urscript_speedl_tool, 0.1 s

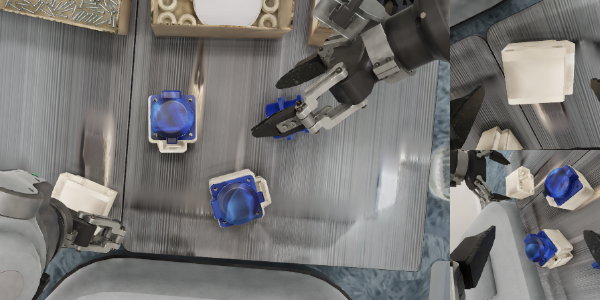R 64 514 26, -69 64 -34, 36 71 60, 85. L -163 643 -91, 1 100 0, -91 1 40, 97. Camera 712, 4 100 -3, 100 -4 0

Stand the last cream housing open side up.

speedl(in_tool([0.000, 0.000, 0.000, 0.00, 0.00, 0.00]), a=5) # right
rq_move(40) # right
speedl(in_tool([-0.001, 0.006, 0.015, 0.00, 0.00, 0.00]), a=5) # left
rq_move(19) # left
